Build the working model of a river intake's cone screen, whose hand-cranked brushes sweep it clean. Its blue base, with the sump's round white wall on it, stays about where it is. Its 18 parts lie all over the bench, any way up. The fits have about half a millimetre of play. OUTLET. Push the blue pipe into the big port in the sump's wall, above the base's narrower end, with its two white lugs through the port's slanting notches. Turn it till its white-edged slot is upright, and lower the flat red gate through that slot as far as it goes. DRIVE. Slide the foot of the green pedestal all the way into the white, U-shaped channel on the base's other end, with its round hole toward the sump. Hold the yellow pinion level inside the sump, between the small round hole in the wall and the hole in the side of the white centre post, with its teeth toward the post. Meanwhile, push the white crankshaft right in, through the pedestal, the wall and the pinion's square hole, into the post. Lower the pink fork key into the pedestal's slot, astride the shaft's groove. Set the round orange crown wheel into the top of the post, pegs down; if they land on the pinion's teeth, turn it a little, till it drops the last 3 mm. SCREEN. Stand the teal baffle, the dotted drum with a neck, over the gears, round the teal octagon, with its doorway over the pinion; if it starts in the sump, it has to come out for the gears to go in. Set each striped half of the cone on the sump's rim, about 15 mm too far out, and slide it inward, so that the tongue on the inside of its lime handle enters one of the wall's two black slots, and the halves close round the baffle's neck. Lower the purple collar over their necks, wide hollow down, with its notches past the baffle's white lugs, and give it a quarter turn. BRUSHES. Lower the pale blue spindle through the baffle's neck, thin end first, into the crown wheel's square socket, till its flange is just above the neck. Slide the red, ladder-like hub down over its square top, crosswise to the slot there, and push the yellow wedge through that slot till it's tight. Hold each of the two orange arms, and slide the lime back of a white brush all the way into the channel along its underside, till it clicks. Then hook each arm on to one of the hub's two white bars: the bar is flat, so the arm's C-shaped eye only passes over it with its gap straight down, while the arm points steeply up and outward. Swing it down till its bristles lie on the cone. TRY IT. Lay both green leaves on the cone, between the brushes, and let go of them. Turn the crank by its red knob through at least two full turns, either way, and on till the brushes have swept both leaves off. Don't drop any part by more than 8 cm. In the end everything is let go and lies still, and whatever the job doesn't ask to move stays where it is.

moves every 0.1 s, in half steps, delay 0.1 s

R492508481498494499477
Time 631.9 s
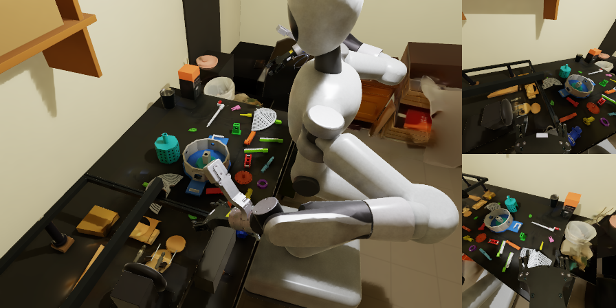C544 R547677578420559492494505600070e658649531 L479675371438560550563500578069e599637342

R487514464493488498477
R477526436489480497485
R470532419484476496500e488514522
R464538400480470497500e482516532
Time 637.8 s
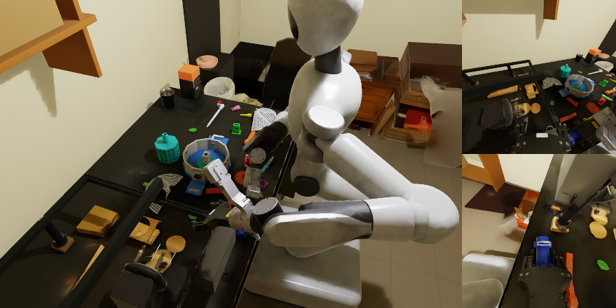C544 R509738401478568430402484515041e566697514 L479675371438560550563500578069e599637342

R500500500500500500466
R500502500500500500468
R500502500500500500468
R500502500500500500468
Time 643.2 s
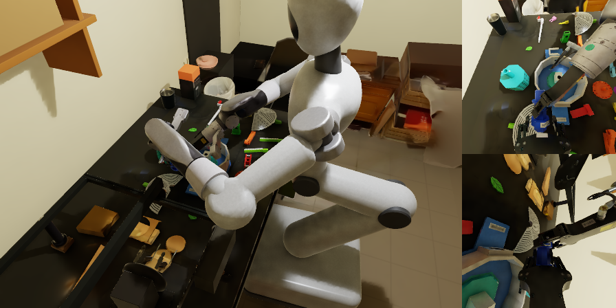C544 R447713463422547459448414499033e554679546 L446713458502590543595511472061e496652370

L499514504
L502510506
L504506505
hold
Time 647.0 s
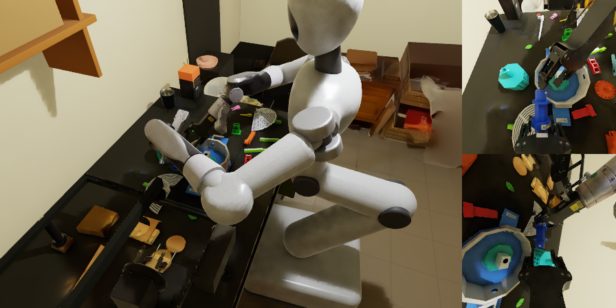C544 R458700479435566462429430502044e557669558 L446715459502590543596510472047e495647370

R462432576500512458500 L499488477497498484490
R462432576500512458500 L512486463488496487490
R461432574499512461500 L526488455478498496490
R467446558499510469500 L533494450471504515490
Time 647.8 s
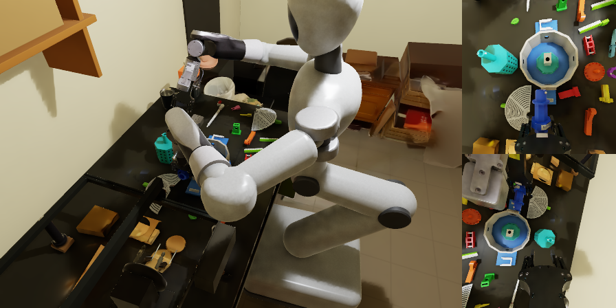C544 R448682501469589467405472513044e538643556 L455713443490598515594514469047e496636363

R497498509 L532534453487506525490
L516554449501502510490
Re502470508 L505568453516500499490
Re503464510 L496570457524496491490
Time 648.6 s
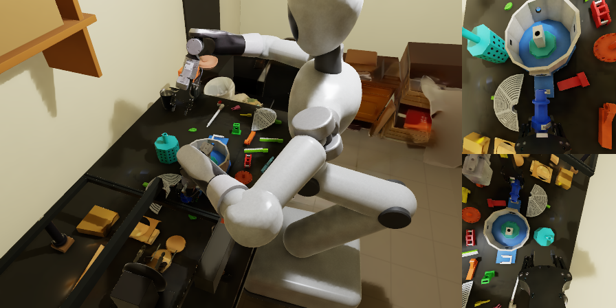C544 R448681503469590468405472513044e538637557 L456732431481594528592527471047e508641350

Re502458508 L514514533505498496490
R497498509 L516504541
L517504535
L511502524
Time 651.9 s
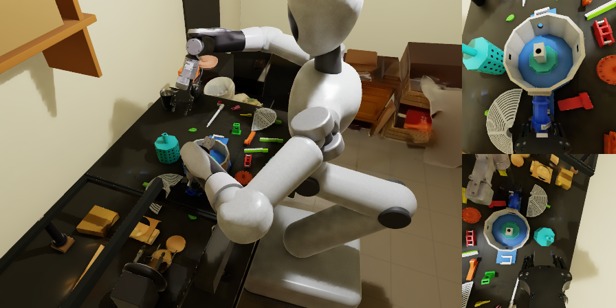C544 R448681503469590468405472513044e539631558 L460735443483593531593526474047e504647356

L503500510
L503500512
L505498511
L505498509
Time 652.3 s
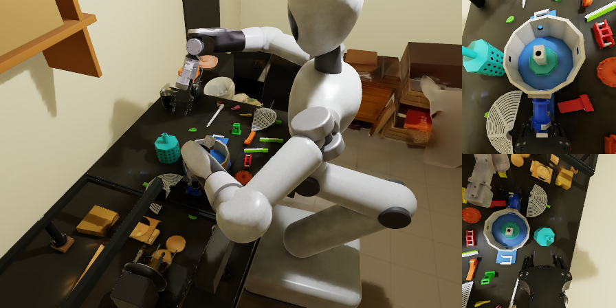C544 R448681503469590468405472513044e539631558 L460735444483593532593526474047e503647357

L503500512
L503500512
L503498510
L503498510
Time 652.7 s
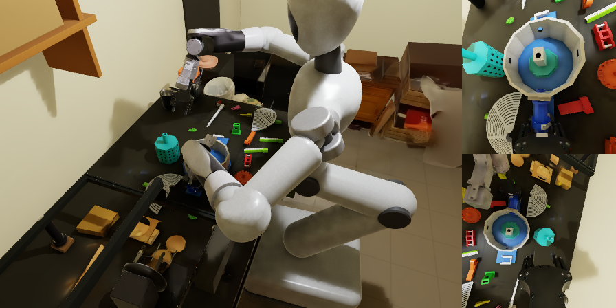C544 R448681503469590468405472513044e539631558 L461735446483593532593526474047e503647357

L503500512
L503500512
L503500512
L503498512
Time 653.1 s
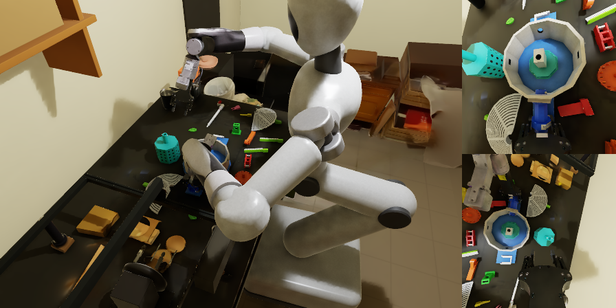C544 R448681503469590468405472513044e539631558 L461735447483593531593526474047e503648358

L503498510
L500500500500500500490
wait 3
L500500500496502487490
L502498499493502475490
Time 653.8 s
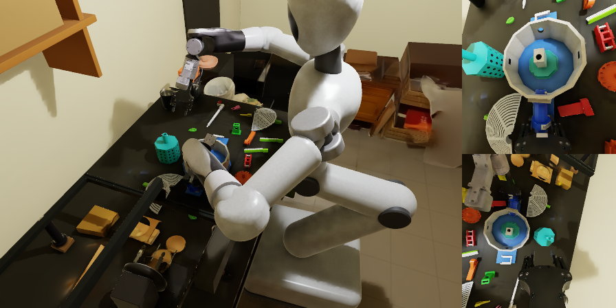C544 R448681503469590468405472513044e539631558 L461735446485594530594524474047e502648359

L502498501491500471490
L502500501491500469490
L502500501491500469490
L502500501491500469490
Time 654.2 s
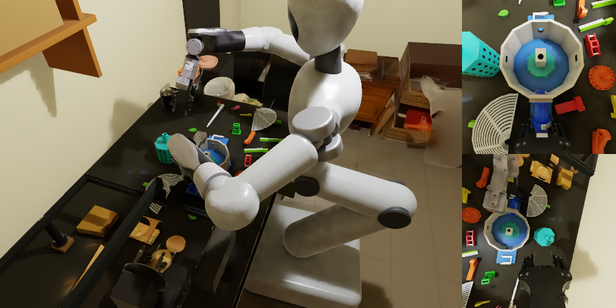C544 R448681503469590468405472513044e539631558 L462735446505597525596502473047e497646366

L502502501491500469490
L502502501491500469490
L502502501495500483490
hold
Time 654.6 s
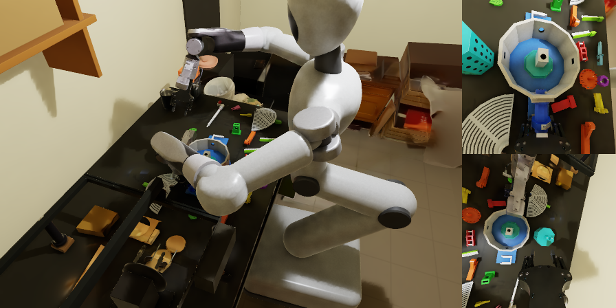C544 R448681503469590468405472513044e539631558 L462735446525595519595481473047e492646375

hold
hold
L502500499499502498514
L500498500501502496509
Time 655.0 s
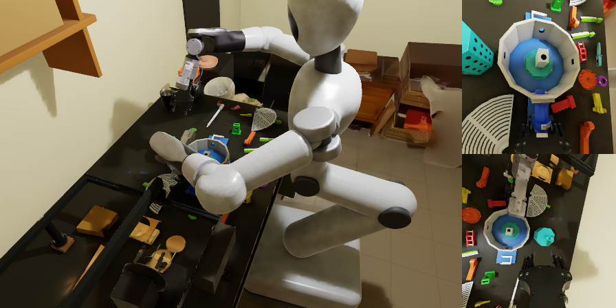C544 R448681503469590468405472513044e539631558 L462735446526595519594480473047e492646376

L500500500501500498507
hold
L498498501502500506500e499486490
L498498499503500512500e503482480
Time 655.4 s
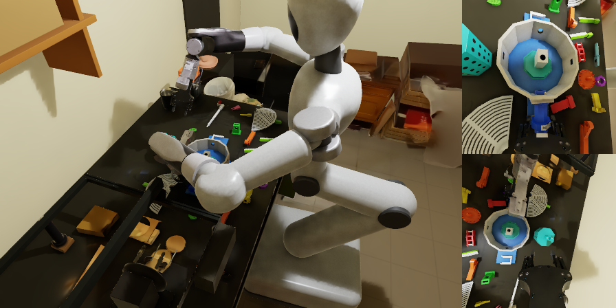C544 R448681502469590468405472513044e539631558 L462735447526594519594479473055e492646376

L496498495505500524500
L497498497510500533500
L500498494512500540500
L500498494514500546500
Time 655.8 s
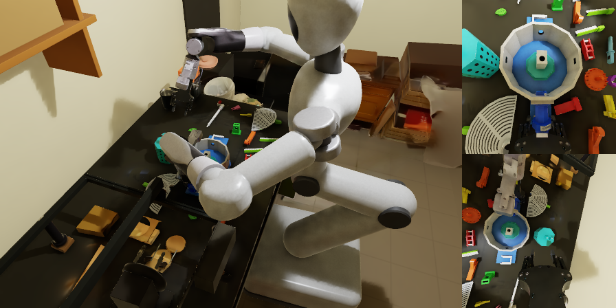C544 R448681502469590468405472513044e539631558 L461734447507597525596500472055e495644368

L503500495514502548500
L503500495514500548500
L502500493513500542500
L504500493509500537500
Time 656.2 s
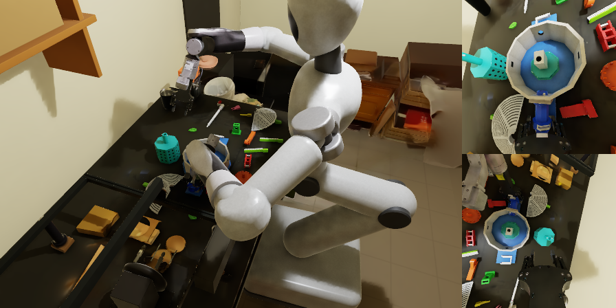C544 R448681502469590468405472513044e539631558 L460734448477591534591533474055e503646357

L503502495506500527500
L505504496506500519500e525518484
L501502496503500510500e516514489
L503504495
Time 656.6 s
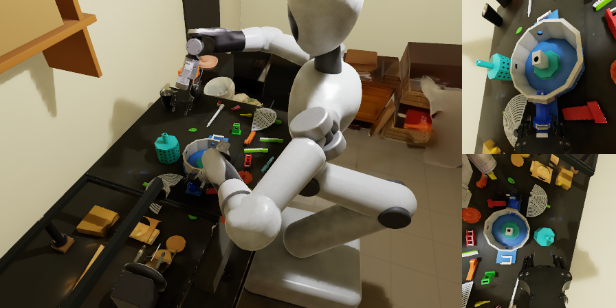C544 R448681502469590468405472513044e539631558 L461734447458582540581553477055e508649352

L498498499
L496498499
L496498499
L496498499
hold
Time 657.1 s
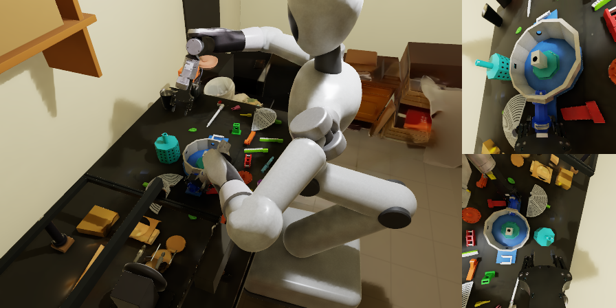C544 R448681502469590468405472513044e539631558 L461734447458581540581553477055e509649351

hold
hold
L499500498500500500460
L499500498500500500460
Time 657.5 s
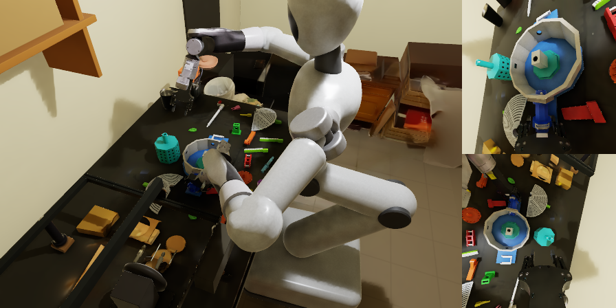C544 R448681502469590468405472513044e539631558 L461734447458581540581554477051e509649351

L500500500500500500460
L500500500500500500460
L500500500500500500460
hold
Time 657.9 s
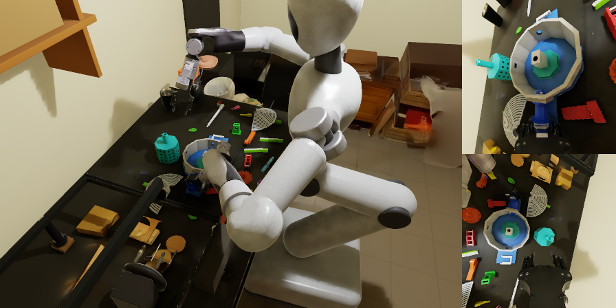C544 R448681502469590468405472513044e539631558 L461734447458581540581554477047e509649352

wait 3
L500502500497500488490
L499502498491500476490
L499502498491500469490
L500502500491498469490
L499502498491498469490
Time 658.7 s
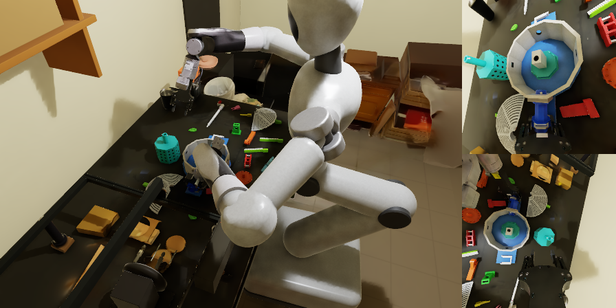C544 R448681502469590468405472513044e539631558 L461734447472589535589538474047e505647355

L499502498491498469490
L500502500491498471490
L500504500491500471490
L501504498491500471490
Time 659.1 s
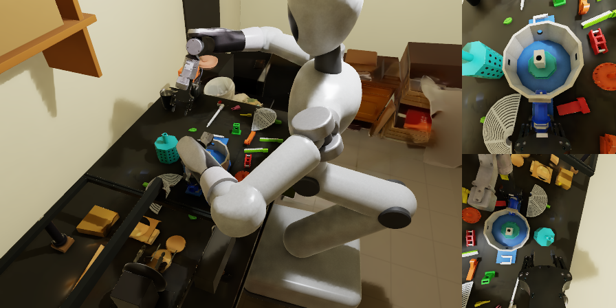C544 R448681502469590468405472513044e539631558 L461734447492595529595516472047e500646361

L501504498489498470490
L502504499492498481490e487508527
Le498510507
L502504499
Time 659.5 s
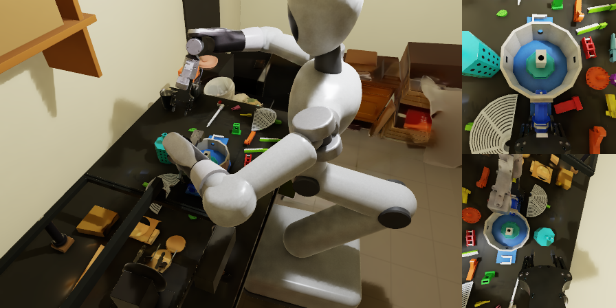C544 R448681502469590468405472513044e539631558 L461734447508597525596500472047e496646367

L501504498
L501504498
L502504499
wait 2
L500502500500500500514
L500500500500500500511
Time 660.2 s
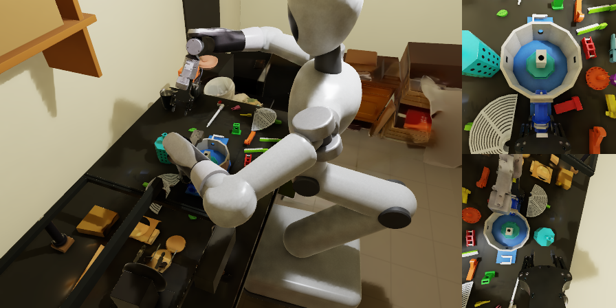C544 R448681502469590468405472513044e539631558 L461734447508597525596499472047e496646367

L500500500500500500509
hold
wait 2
R500500500500500500510 L499486498
R500500500500500500510 L498472494
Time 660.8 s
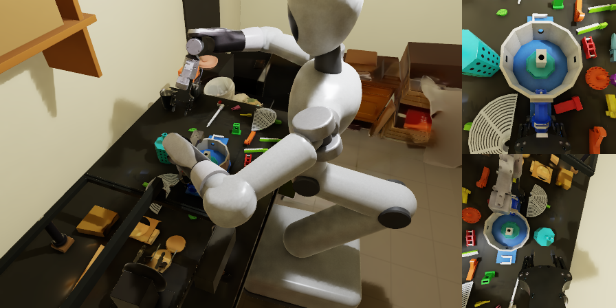C544 R448681502469590468405472513046e539630558 L462734446508597524596499472057e496646367

R500500500500500500507 L495456489
Re500480500 L492446488
Re500476500 L488434487499508504500
R500498506 L485426484498518509500
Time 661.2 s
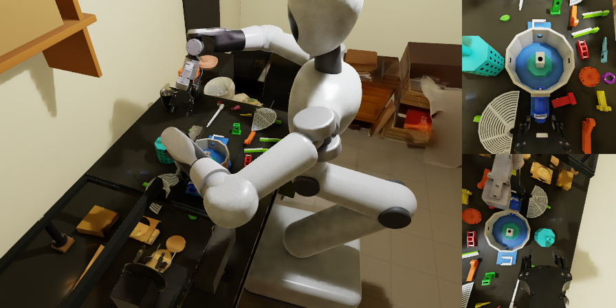C544 R448681502470589467405473514054e539629558 L461725444508597524596499471057e497642364

L480442487500530513500
L476460490498536515500
L477470492496542516500e493462504
Re499476498 L475470493495546518500e493460504
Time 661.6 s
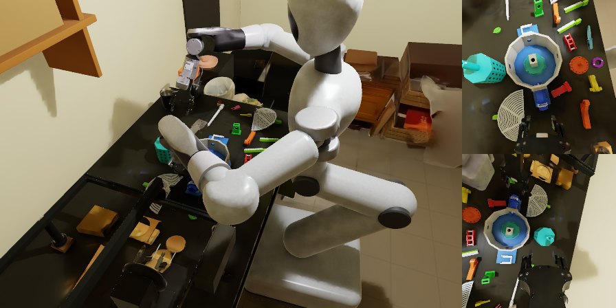C544 R448681503469590468405472513054e539628559 L457715442505598521586507450057e496636363

Re499476498 L471468492496548520500
R497498505 L475468495497548518500
R512508486502494501500 L475470493495548518500
R527516473507488502500 L474472491496548520500
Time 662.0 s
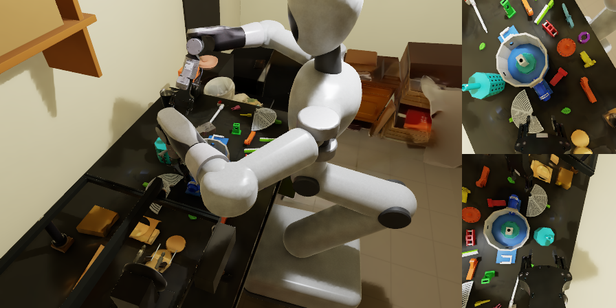C544 R448681503469590468405472513054e539626559 L453710440499598518565514425057e496631363

R548528457512480507500 L475470493497548520500e501466498
R561536446517472509500 L475470493497546518500e501464498
R567544438521462508500 L472468491495546518500
R563546438524458510500 L475470493495548518500
